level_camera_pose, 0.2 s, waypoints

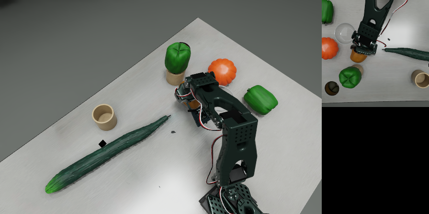R 81 524 300, -8 96 25, -89 5 -46, 60. Camera 553, 2 89 45, 100 -2 0
R520631325492596525411505454060

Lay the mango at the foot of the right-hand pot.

R520631325492597524412504453078
